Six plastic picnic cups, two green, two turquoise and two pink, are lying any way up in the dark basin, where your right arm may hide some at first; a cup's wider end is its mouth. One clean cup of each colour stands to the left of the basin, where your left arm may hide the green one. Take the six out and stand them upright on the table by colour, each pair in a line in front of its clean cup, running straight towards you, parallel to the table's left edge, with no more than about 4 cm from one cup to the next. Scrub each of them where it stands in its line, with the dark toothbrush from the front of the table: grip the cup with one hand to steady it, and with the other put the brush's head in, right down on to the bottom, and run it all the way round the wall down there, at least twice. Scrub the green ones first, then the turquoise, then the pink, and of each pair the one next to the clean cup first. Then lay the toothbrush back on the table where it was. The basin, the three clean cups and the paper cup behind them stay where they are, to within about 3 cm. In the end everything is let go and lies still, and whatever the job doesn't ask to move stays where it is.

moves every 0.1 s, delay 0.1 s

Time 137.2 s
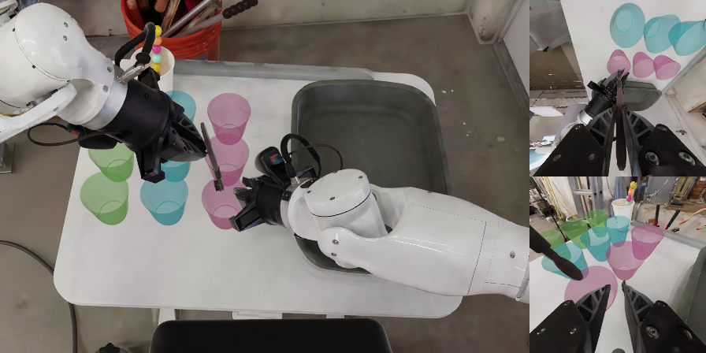C560 R492698359449567554577507564017e598636293 L484657350561578511488495599012e387606287

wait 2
R502485501500499500500 L499503497494497495490
R504470501500497500500 L498507494488493490490
R507452504502493499500 L493514493483489486490
R510445504502490499500 L492516491480487483490
R518444508502488499500 L490520491477484483490
R525448510503486498500 L490521490476482483490
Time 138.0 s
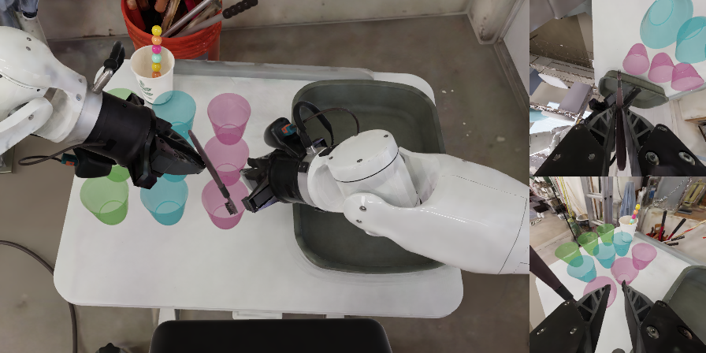C560 R496677359442569544566507575017e603627291 L482661346579561503473531591012e384611281

R538460514503486497500 L490522488475480485490
R547471516503486497500 L489523487474479487490
R554486517502487497540 L491523485473478488490
R556495516501488497540 L491523485473477489490
R549500514500491497540 L491523484472477492490
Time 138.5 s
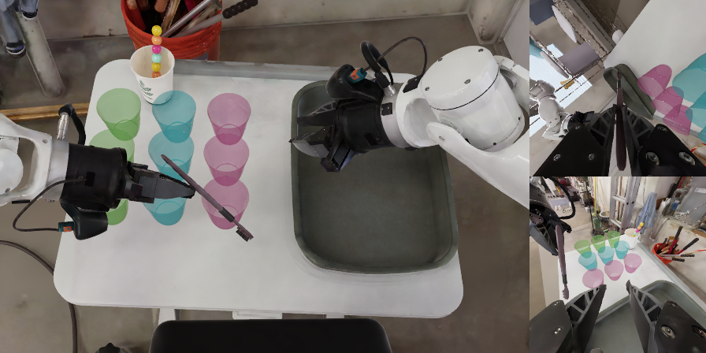C560 R517665364434570529542501591050e611616284 L478670341590541515457575551012e380613270

R539500512501494498533 L491523484472477494490
R521501506500497499521 L492522483472477495490
R508502503499500499508 L492522483471477496490
L492521483470478497490
Re500505500 L492520483470479498490
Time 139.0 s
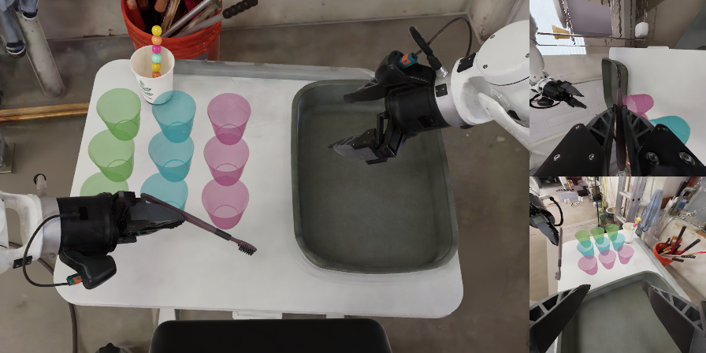C560 R527665367434571526537500593083e612613282 L473680335583546531457589486012e378611261

Re500505499 L493520484470479498490
L493520484469480498490
L493520483468481499490
L493519485469482500490
L495519488473485500490
